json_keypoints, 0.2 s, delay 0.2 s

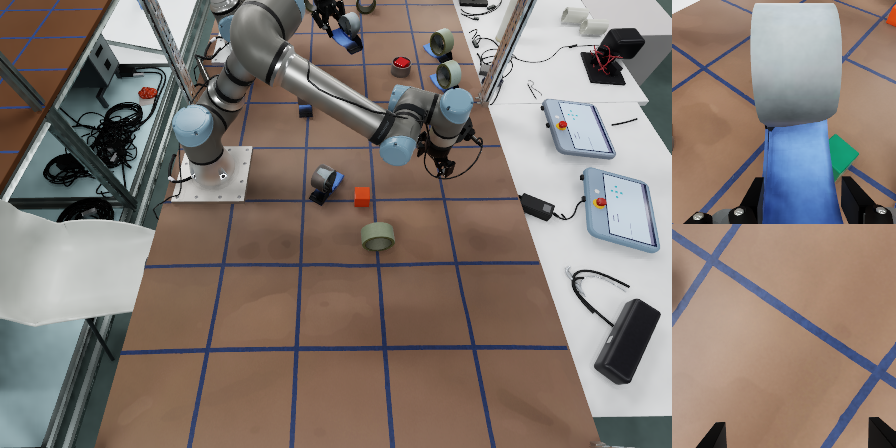R 726 -430 110, 4 20 -98, 58 -80 -14, 88. L 434 142 206, 40 -56 -72, -79 -62 4, 54. Camera 430 -1154 989, -1 50 -86, 100 0 -1
{"right": {"points": [720.8, -453.2, 227.9, 694.1, -386.2, 117.8, 757.1, -473.1, 102.9]}, "left": {"points": [385.6, 209.9, 292.9, 404.8, 119.5, 208.0, 462.8, 165.0, 204.7]}}

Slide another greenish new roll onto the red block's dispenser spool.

{"right": {"points": [627.1, -593.5, 247.2, 611.7, -534.3, 130.6, 636.6, -639.6, 124.3]}, "left": {"points": [385.6, 210.0, 292.9, 420.7, 131.9, 207.1, 447.0, 152.6, 205.6]}}
